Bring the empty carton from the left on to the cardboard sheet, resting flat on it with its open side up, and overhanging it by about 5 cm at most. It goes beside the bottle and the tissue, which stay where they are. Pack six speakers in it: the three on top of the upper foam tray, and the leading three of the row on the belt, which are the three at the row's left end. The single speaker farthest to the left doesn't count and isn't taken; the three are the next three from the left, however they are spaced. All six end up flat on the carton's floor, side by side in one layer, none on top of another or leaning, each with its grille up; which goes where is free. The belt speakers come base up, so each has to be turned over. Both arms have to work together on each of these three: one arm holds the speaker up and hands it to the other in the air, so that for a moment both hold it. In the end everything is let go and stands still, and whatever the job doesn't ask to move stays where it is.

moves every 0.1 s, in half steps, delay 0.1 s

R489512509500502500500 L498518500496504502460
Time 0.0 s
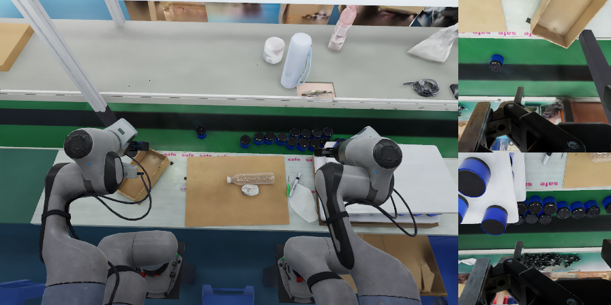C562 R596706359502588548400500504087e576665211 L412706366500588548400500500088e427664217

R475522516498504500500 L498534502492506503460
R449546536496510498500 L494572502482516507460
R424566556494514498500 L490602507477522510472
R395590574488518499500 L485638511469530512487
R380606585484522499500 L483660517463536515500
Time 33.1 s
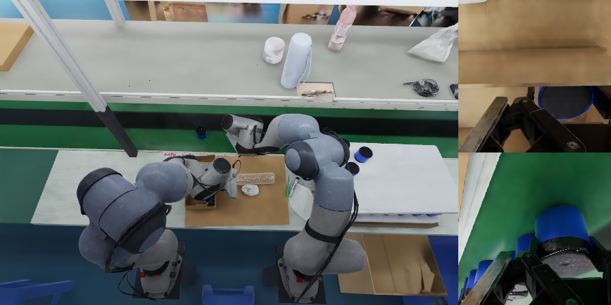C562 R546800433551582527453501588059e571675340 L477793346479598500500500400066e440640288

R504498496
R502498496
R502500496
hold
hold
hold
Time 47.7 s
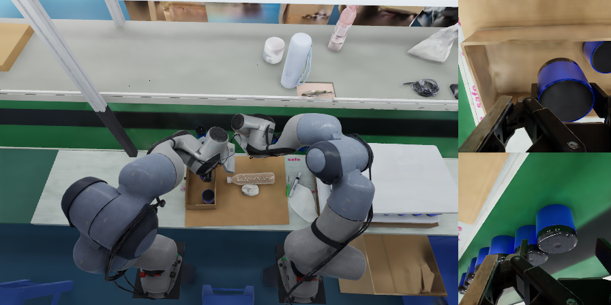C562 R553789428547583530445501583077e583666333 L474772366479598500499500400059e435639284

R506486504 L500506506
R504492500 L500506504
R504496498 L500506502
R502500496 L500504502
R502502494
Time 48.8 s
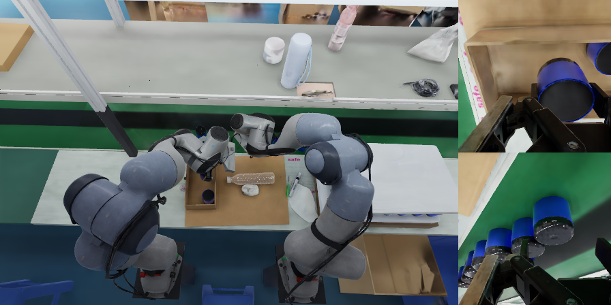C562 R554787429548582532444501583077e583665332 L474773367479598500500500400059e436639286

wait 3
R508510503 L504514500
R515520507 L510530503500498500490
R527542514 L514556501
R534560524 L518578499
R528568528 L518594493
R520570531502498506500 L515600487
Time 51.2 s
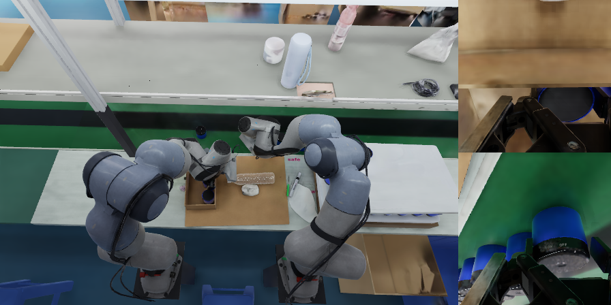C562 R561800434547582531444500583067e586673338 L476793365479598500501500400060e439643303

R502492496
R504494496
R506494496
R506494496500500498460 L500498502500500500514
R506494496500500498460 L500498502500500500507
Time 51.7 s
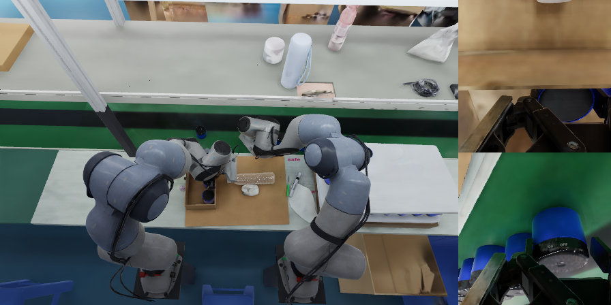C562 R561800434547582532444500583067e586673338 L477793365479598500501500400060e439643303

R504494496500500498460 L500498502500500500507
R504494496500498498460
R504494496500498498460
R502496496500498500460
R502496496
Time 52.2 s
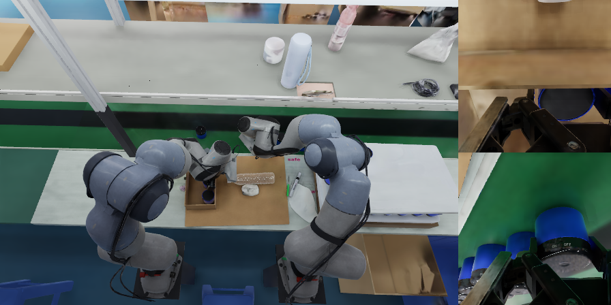C562 R561800434547582532444500583059e586673338 L477793365479598500501500400066e439643303

R502498496
hold
hold
hold
hold
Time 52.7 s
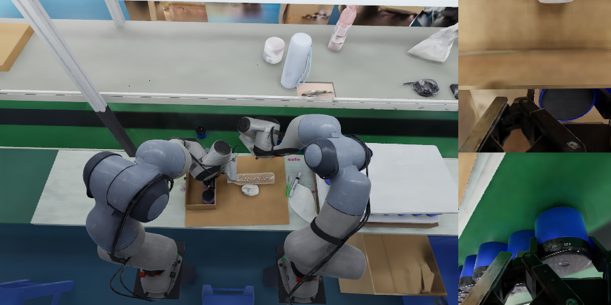C562 R561799433548582532444501583059e586672338 L477793365479598500501500400066e439643303

R500486502 L498484496
R500468502 L496468494
R497436488 L496446494
R494410472 L495426492
R490414443502500522490 L495412490
R488428419503498540490e516398395 L497406488
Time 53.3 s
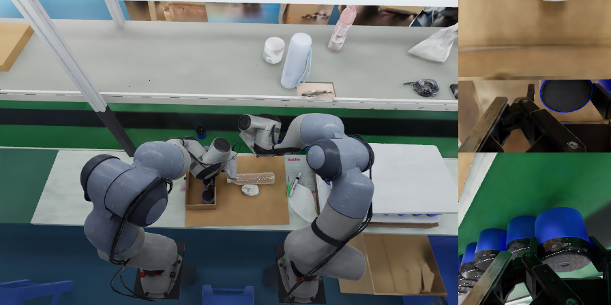C562 R561791433546582533443499582059e587667333 L477789366479598500502500400066e438642299

R491448404506496558490e527400384 L499408486501496490500
R501462400507496568490 L501412484502492478500
R499466400509496572490 L499422486503484458500
R491466406509498573490 L493430484504478444500
R473458410508496576490 L491434491505474433522
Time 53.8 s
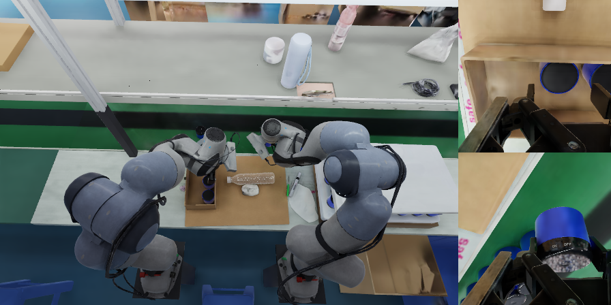C562 R558783419510591540444472578059e593653316 L479774366493600498508499400066e435639285

R462452417507496574490 L494438494505472429522
R468456446506498552490 L493456492506482451521
R461454455503498544490 L504458496504482450509
R458452475503498536490 L510472495501488466500
R430432469502494548490 L516466501501484456500
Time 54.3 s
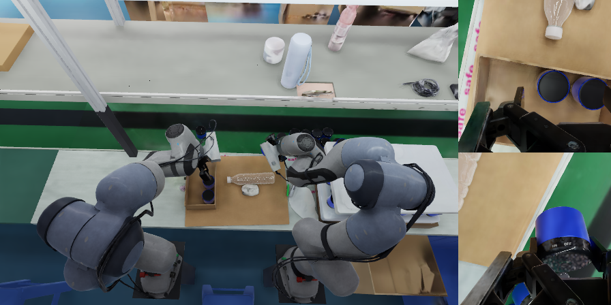C562 R553778402476588541455452575059e603649304 L479765367529596500521494402088e428638274

R403410463498490560490 L521462506496480444500
R380390457493486569490 L525454510493476432500
R366372458487484573490 L527452514489476427500
R359358458483484573490 L531454518486478425500
R367360464481486572490e663658482 L536458525484480425500
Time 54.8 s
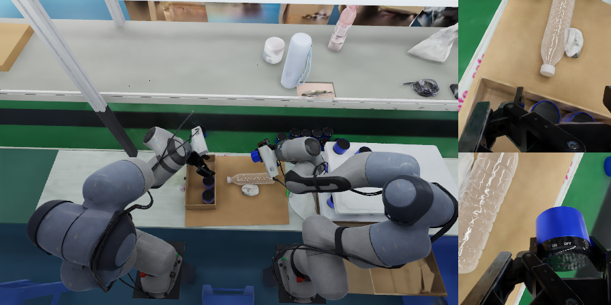C562 R536768389452582533461447575059e625657296 L484758369563578502529479407088e423638275

R381368467481486566490e626646497 L541466533482480425500
R412390478486490555490 L541478545481482427500
R437410489489494545490 L542486551479484427500
R462434503494498533490 L540494557477488430500
R477448512496500524490 L539498561477488430500
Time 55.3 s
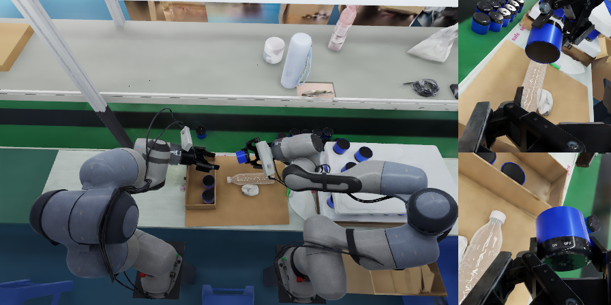C562 R518754380428567520470445578059e643676294 L492748371592538502521453414088e423639286

R487458517497502518490 L531502562477490436500
R492464521497502514490 L524506558480492441500
R494468523499502512490 L512512547487494461500
R496468522499502512490 L503512538494494478500
R496468522499502510490 L496508530499492490500
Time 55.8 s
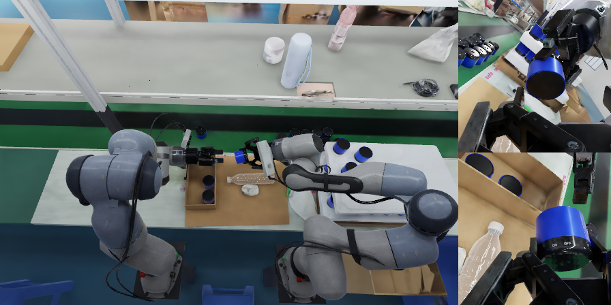C562 R516751380425564519473444579059e646679294 L499747377600503501502436423088e431645309

R497474520501502508490 L496498522502492494500
R497484512 L493494517504492496500
R498494506 L493496515502492496500
L495498510502494496500
R498504500 L496500506
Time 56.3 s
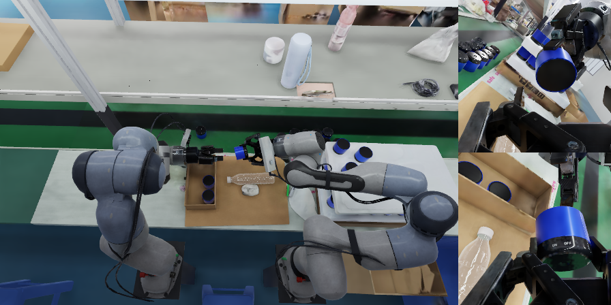C562 R516747382422560520476443579059e647682294 L498747380600500503502436423088e432647313

R500506500
R500506500 L502506498
R502506500 L502506496
R504506502 L502506496
R504506502 L500504498
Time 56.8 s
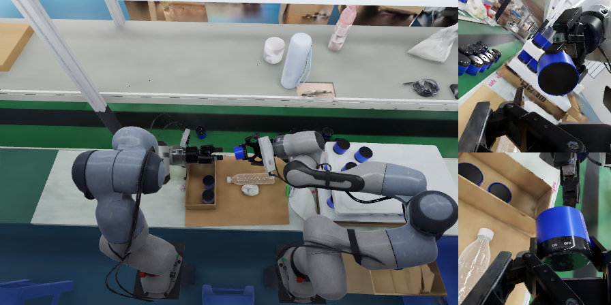C562 R515747382422560519476443579059e647682295 L498747380600499504502436423088e432647314

R504506502
R504506502
R504506502
R504506502
R504506502 L514496501
R504504502 L528496500
R502504500 L552494500
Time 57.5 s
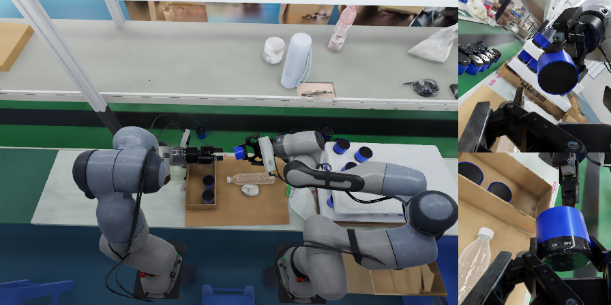C562 R516747382422560519476443579059e647682295 L499747380600498504502436423088e433647314

L574496498
L576500498
L572504499500502506500
L556504502500502506500
L543504507500500506500
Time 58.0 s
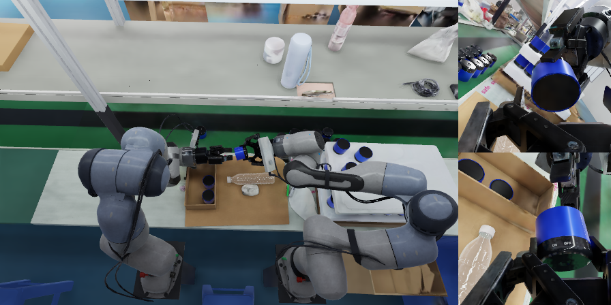C562 R516748382423561519475444579059e647681295 L510746380600496504501436423088e435647314

L527504508500500506500
L517504507500500506500
L513504507500502506488
L510506505500502506488
L510506505500502506489
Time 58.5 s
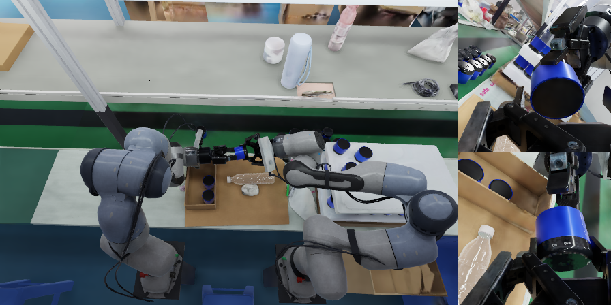C562 R516748382423561520475443579059e647681295 L513746380600496505501436423082e436647313

L510506505500502506500
L508504503
L506502502
hold
hold
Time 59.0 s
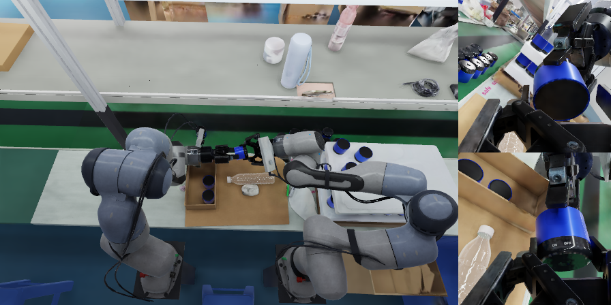C562 R516748382423561520475443579059e647681295 L514746380600499504502437422076e437647313

hold
hold
L496500500498500500460
L498498500498500500460
L498498500500500500460
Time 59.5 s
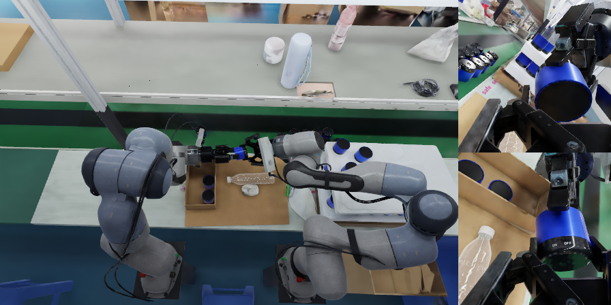C562 R516748382423561520475443579059e647681295 L514747381600499504503436423068e437647313

L500496496500500500460
L502496496500500500460
L502496496500500500460
L502496496500500500460
L502496496
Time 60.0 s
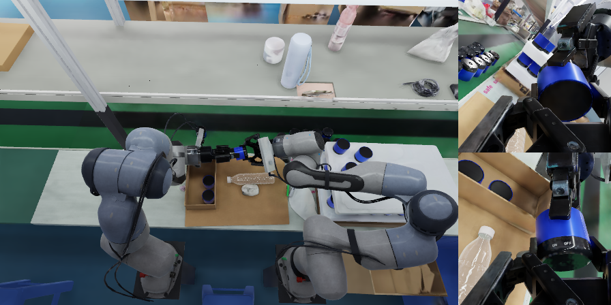C562 R516748382423561520475443579059e647681295 L514747381600499504503436423059e437647313

L502496496
L502496496
L502496496
L502496496
L502496496
L502496496
L502496496
R500498502498500500528 L502496496
R500498502498500500528 L502496496
R500498502498500500528 L502496496
R500498502500500500522
R500498502500500500510 L494498504
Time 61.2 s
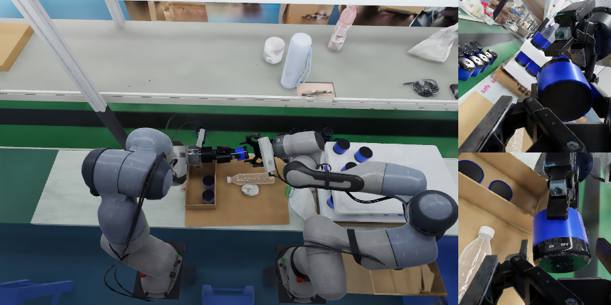C562 R516748382423561520476443579082e647681295 L515747380600499503502436423059e437647313

L491502509
L491502511
L491502509
L493502509
L494502506
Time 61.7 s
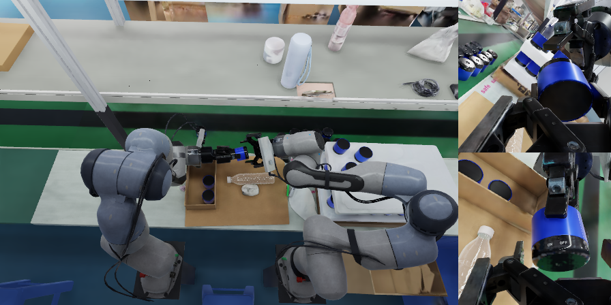C562 R516748382423561520476443579087e647681295 L515746380600500504503436423059e437647312

L498502504
hold
R514490495 L486504497
R527480492 L469508494
R561458483502498496500 L443512488502502506490
R589440477508494493500 L424514482505504512490
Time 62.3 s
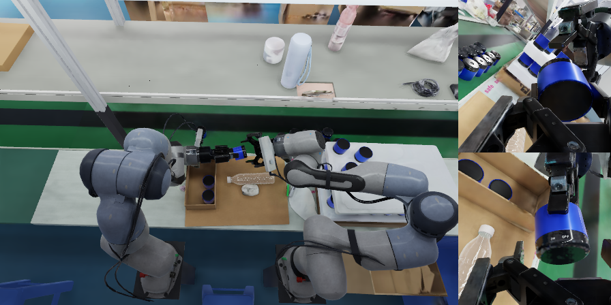C562 R518747382424562520475444579087e647682291 L512747381600500506505436423059e436646311

R628434472521482480500 L422514480515506535490
R656436468534470471500 L430510481524508554490
R672442467541462463500 L443502484529510568490
R676448471543456459500e514550359 L451490484529514572490
R675454475541452455500e503538383 L455488485528516574490
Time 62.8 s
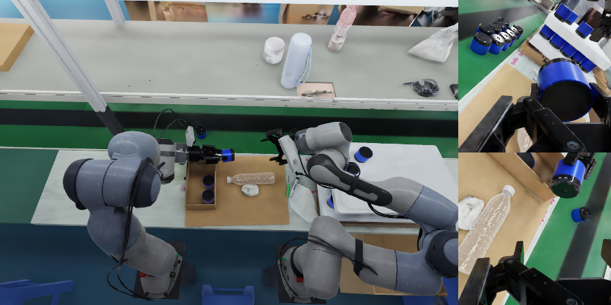C562 R543737378435573520454441566087e652686269 L498753381596527505520446418059e431642303

R673458479539450453500 L459494487528518576490
R671462485536448451500 L459504491526522576490
R674464491534446449500 L460510497524524576490
R678468499530444448500e491504463 L460514503522526577490
R683472506528442446500e490496475 L460516507520528575490
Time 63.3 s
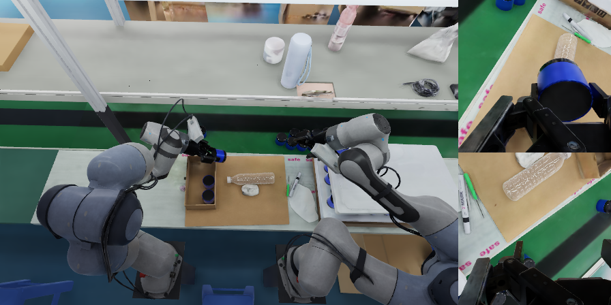C562 R577728374454586520420450534087e651690251 L488753381572570504532473409059e425638284

R686480520524442444500 L463518511516530575490
R689486530520442442500 L463520517514532575490
R688496548516440443500 L463526521510534575490
R685504560512440441500 L466532523508534576490
R658530568506448449500e498460552 L470542524502534576490
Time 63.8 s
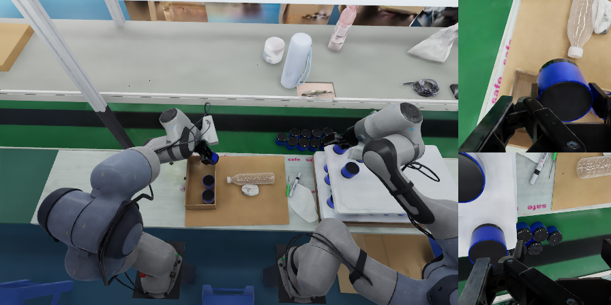C562 R610724376477595522403477495087e650689248 L480757381530595503523496403059e427638281

R630556573501456456500e498460558 L476552522496534577490
R587568560495470466500 L482564525491532571490
R556568546496482476500 L486574529489530565490
R532546532499490484500 L492576529491522545490
R524528522499494488500 L496574526492514527490
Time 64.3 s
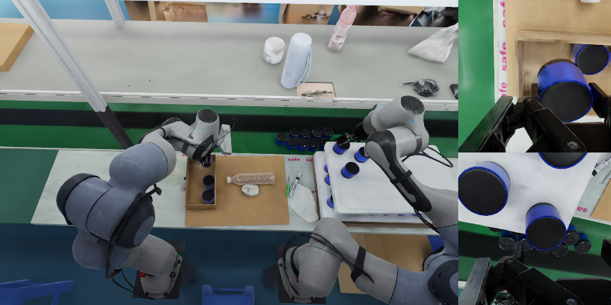C562 R627731385490597520403495475087e651687254 L475764381488599502506503400059e433639288

R523516516501494490500 L498554522493508515490
R523512514501496490500 L498530522497506510490
R523512514501496490500 L498514522499506508490
R523514514501496490500 L498506522501508508490
R519512511499496492500 L497506520501508508490
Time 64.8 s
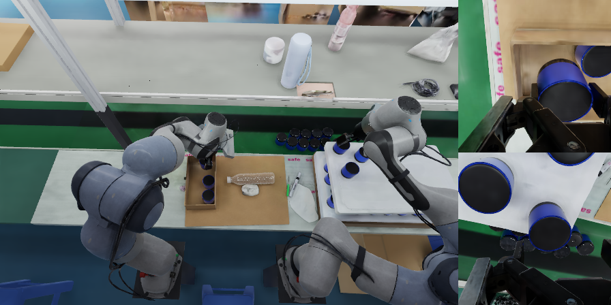C562 R628733386492598520404497473087e651687255 L475772382482598499504500400059e436641296

R513510507500498494500 L497508520499508508490
R506504506 L499508516498506506490
L501510510
L500508504
L500504500
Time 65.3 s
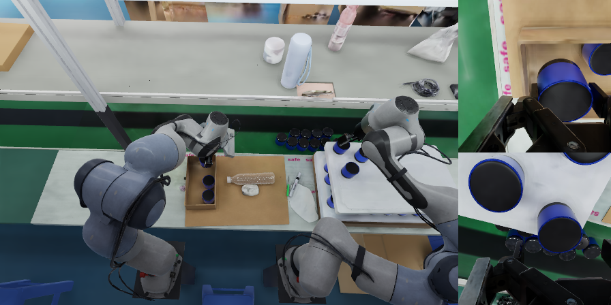C562 R631734387495598520404501472087e650685256 L474772384479598501501501400059e437641298

hold
L500496498
L500494496
L498496496
L498496496
L498496496
L498496496
L498496496
L498496496
R496516498 L504512500
R492534499 L510526505
R490550503 L512552505
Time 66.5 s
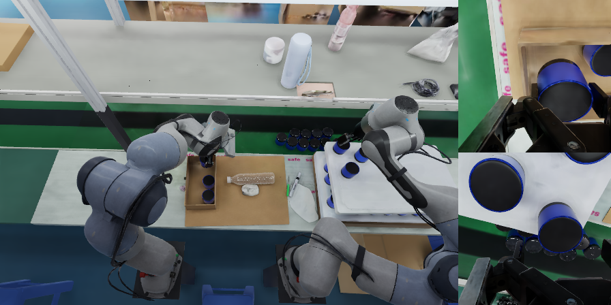C562 R631735387495598520404501472087e650685256 L475773385478598500501500400059e438642300

R486562507 L515576507
R484556507 L517596507
R482548505 L517606509
R482528503 L515592507
R484514501e502506496 L512576505
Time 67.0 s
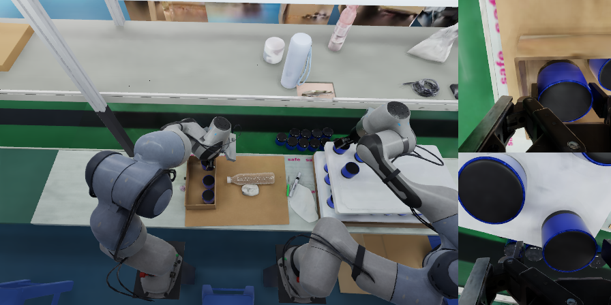C562 R631745389495598519404501471087e651686257 L476783384478598500500500400059e440644306

R486504499e502504494 L508556505
R486502497 L506544506
R488502495 L505532508
R488502495 L505524508
R490502495 L505520508
